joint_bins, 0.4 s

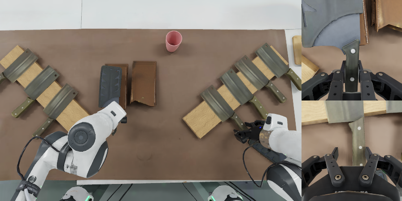R joints 53 -49 -67 -157 -53 130 0, 395 -441 53, 15 10 -98, 52 -86 -1, 64. L joints 27 -17 -61 -136 -17 137 -16, 454 156 107, 16 -3 -99, -5 -100 2, 24. Camera 436 -8 860, 12 0 -99, -1 -100 0

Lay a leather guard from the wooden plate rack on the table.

105 159 150 123 163 153 104 185 128 128 128 128 128 128 128 0
